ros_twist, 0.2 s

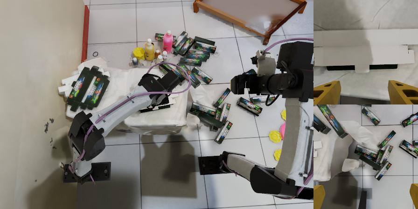R 272 -349 285, 42 2 -91, 1 -100 -2, 94. L 300 -18 94, 24 -1 -97, 14 -99 4, 52. Camera 33 -8 846, 31 -2 -95, -5 -100 0

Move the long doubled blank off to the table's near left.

right_twist: {linear: {x: 0.000, y: 0.000, z: 0.000}, angular: {x: 0.00, y: 0.00, z: 0.00}}
right_gripper: {position: 0.094}
left_twist: {linear: {x: 0.002, y: -0.026, z: -0.014}, angular: {x: -0.01, y: 0.00, z: 0.00}}
left_gripper: {position: 0.052}
